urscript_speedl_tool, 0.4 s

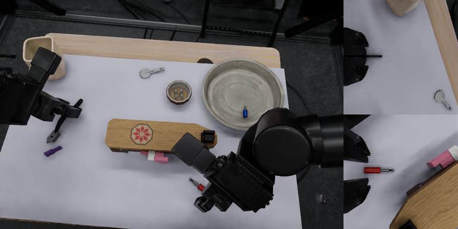R 92 704 107, -11 99 9, 63 0 77, 31. L -285 713 338, 20 92 34, 88 -1 -48, 5. Camera 759, 0 91 41, 100 0 0

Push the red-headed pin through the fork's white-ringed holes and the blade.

speedl(in_tool([0.001, 0.001, 0.029, 0.00, 0.00, 0.00]), a=5) # right
rq_move(164) # right
speedl(in_tool([0.000, 0.000, 0.000, 0.00, 0.00, 0.00]), a=5) # left
rq_move(255) # left
